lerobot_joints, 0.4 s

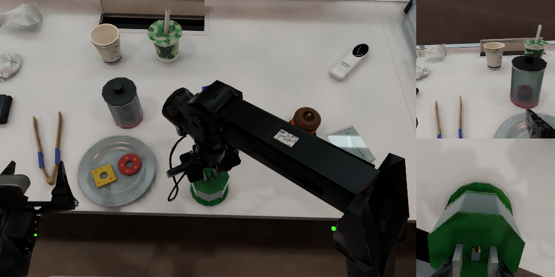R joints 48 116 100 -73 1 24, 267 -18 97, 0 0 -100, 40 -92 0, 32. L joints -3 2 1 0 -4 1, 245 307 163, 100 2 -4, 2 -100 -1, 88. Camera 8 -6 737, 47 -1 -88, 1 -100 2
{"right_j1.pos": 48.0, "right_j2.pos": 115.7, "right_j3.pos": 100.4, "right_j4.pos": -73.0, "right_j5.pos": 0.6, "right_j6.pos": 23.6, "right_grip.pos": 37, "left_j1.pos": -3.3, "left_j2.pos": 1.9, "left_j3.pos": 0.9, "left_j4.pos": 0.3, "left_j5.pos": -4.0, "left_j6.pos": 0.8, "left_grip.pos": 100}

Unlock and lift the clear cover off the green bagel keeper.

{"right_j1.pos": 47.6, "right_j2.pos": 115.3, "right_j3.pos": 112.9, "right_j4.pos": -85.5, "right_j5.pos": 0.6, "right_j6.pos": 23.4, "right_grip.pos": 25, "left_j1.pos": -3.3, "left_j2.pos": 1.9, "left_j3.pos": 0.9, "left_j4.pos": 0.3, "left_j5.pos": -4.0, "left_j6.pos": 0.8, "left_grip.pos": 100}
